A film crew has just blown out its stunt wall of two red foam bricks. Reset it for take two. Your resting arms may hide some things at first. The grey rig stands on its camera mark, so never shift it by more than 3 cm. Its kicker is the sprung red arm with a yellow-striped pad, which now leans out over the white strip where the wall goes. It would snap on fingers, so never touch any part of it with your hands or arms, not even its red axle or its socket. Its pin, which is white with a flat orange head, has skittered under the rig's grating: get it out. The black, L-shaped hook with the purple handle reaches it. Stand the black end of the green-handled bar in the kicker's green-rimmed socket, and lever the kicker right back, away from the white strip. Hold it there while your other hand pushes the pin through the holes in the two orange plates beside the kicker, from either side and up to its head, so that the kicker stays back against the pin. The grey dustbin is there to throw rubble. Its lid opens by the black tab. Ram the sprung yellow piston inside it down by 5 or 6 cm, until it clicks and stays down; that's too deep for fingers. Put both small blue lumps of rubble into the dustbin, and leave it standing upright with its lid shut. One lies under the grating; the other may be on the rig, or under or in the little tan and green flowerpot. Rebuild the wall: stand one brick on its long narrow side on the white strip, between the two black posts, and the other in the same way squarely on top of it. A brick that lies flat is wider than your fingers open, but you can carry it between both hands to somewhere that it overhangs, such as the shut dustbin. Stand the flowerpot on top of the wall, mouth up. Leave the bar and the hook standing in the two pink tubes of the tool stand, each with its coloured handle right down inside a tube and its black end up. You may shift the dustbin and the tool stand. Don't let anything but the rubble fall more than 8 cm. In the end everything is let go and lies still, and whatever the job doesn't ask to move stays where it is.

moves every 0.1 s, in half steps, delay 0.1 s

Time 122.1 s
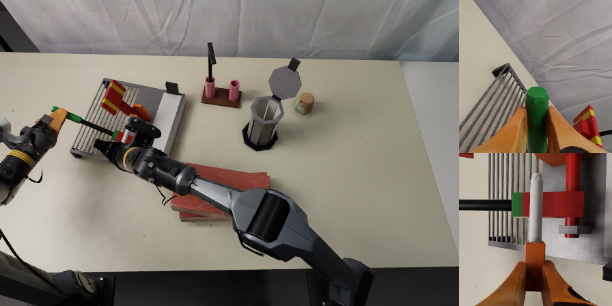C565 R437686333448575541577562484015 L404674357529522593548412506018

R508500525
R508500523
R507500515
R507498509
R507498507
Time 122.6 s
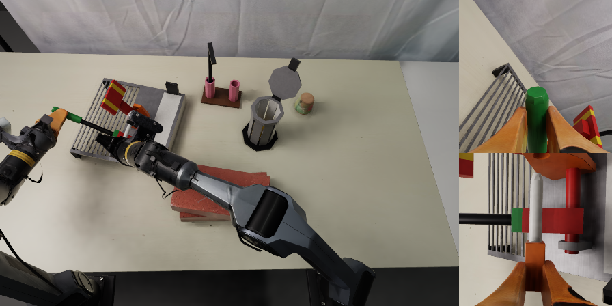C565 R437686336449575542577562484015 L404674357529522593548412506018

R505498506
R505498506
R505498506
R505498506
R502498504
hold
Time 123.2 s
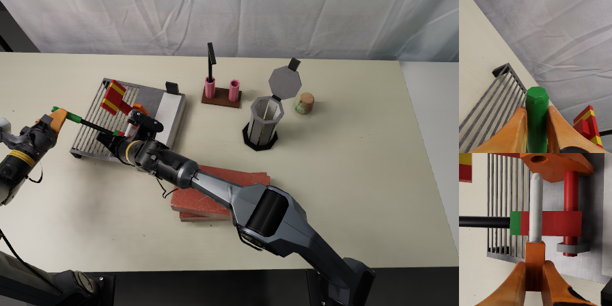C565 R438686337449575542577561483015 L404674357528522593548412506018

hold
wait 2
R502502502502502500507
R504504504
R504504504
R502502502
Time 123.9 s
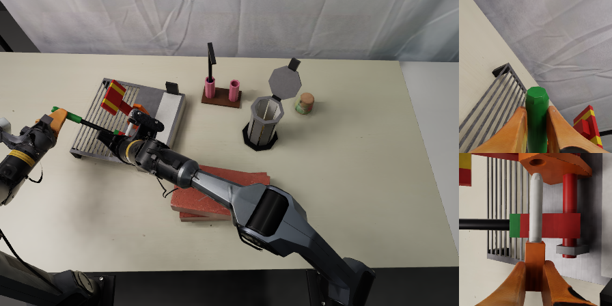C565 R438686337450575542577561482015 L404674357528522593548412506018

R503500512
R504498522
R505498530
R505498532
R507500529
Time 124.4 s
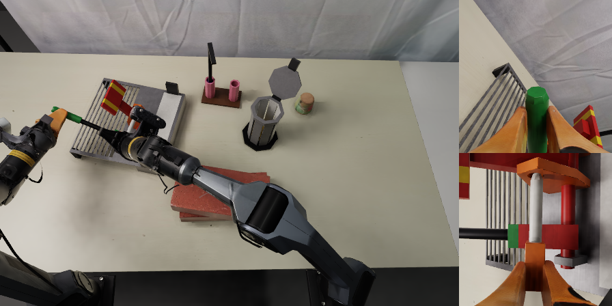C565 R439686340450575543577562483015 L404674357528522593548412506018

R509500531
R509498533
R509498531
R509498531
R509498531
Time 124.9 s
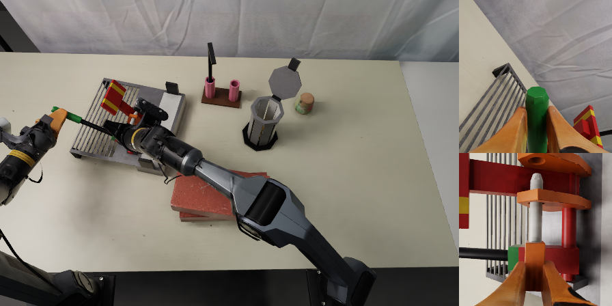C565 R440687346449575543577562483015 L404674357528522593548412506018

R509498529
R506498526
R506498522
R506498520
R506498520
